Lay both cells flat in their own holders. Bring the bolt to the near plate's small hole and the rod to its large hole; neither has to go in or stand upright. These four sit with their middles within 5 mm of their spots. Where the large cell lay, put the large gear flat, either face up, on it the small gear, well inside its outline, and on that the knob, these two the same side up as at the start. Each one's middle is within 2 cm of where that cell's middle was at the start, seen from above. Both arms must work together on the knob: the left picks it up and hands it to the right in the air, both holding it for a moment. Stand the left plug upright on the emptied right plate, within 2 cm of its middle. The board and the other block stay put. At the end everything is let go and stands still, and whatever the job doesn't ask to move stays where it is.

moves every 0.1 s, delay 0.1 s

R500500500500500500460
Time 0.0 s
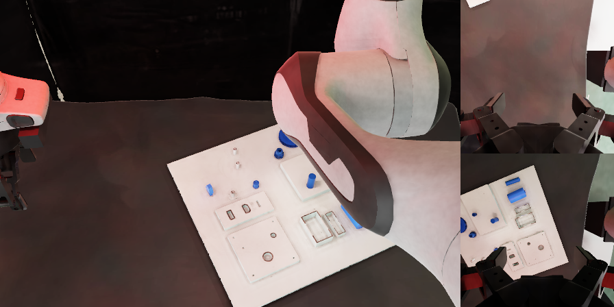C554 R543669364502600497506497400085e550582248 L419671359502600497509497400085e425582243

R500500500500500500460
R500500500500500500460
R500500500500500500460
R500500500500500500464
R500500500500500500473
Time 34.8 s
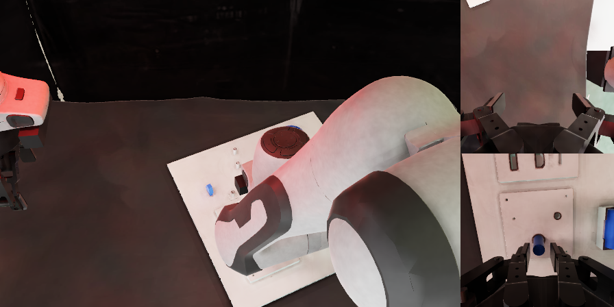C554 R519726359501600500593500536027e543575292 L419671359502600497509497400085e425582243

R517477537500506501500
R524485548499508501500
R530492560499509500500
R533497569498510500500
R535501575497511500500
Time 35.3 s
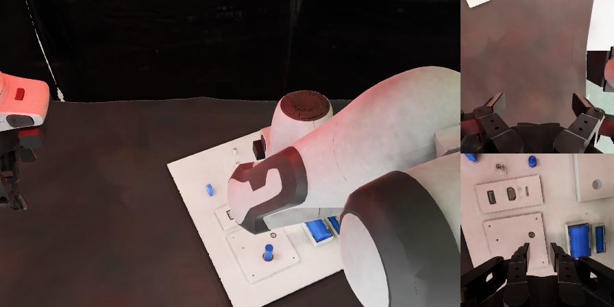C554 R527718373500600503597499526027e545575291 L419671359502600497509497400085e425582243

R535504579496512500500
R534505580496512500500
R532505580496512500500
R527505573497511500500
R524505567497510500500
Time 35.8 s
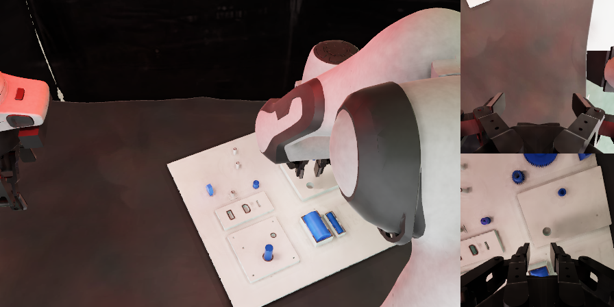C554 R541718400500600502599499510027e547579311 L419671359502600497509497400085e425582243

R517511554498508500500
R512516544498506501500
R504518529498503501500
R499517518
R496509512
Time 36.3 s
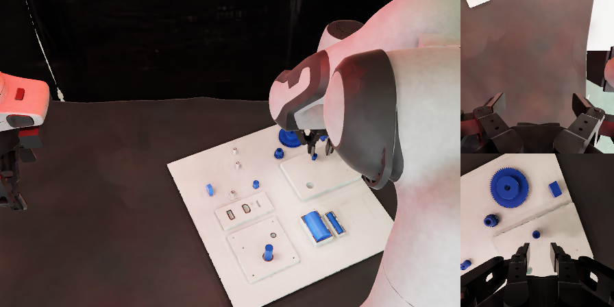C554 R549724415501600501600499501027e548586325 L419671359502600497509497400085e425582243

R495501510
R495495510
R495493510
R495494508
R494496504
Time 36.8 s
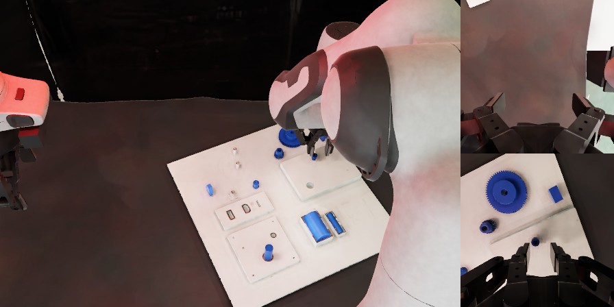C554 R549726417501600500600499501027e548588328 L419671359502600497509497400085e425582243

R494499500
R495500498
R497501497
R499500498
hold
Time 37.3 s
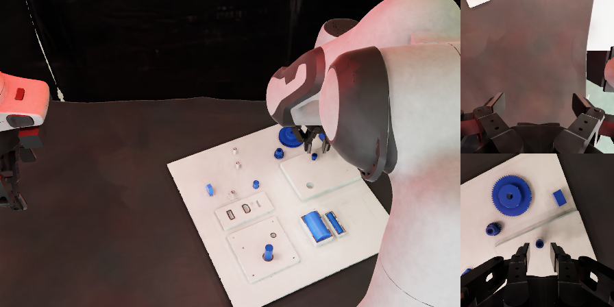C554 R547726418500600500600500501027e548588328 L419671359502600497509497400085e425582243

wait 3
R501505500
R501511500
R501517500
R501521501
R501519503
